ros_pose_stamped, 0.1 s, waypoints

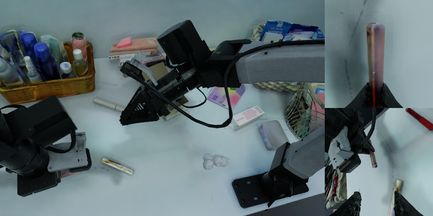R 181 -50 151, -18 84 -52, 77 -21 -61, 36. L 115 119 48, 2 -14 -99, -99 -10 0, 12. Camera -86 -8 574, 53 -24 -81, -23 -96 13
right_pose: {position: {x: 0.1809, y: -0.0502, z: 0.1512}, orientation: {x: -0.766, y: -0.415, z: -0.137, w: 0.471}}
right_gripper: {position: 0.0359}
left_pose: {position: {x: 0.1147, y: 0.1192, z: 0.0479}, orientation: {x: 0.740, y: -0.669, z: 0.053, w: 0.045}}
left_gripper: {position: 0.0119}

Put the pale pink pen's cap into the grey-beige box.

right_pose: {position: {x: 0.1720, y: -0.0275, z: 0.1492}, orientation: {x: -0.744, y: -0.426, z: -0.133, w: 0.498}}
right_gripper: {position: 0.0347}
left_pose: {position: {x: 0.1331, y: 0.0891, z: 0.0879}, orientation: {x: 0.761, y: -0.632, z: 0.122, w: 0.082}}
left_gripper: {position: 0.0000}
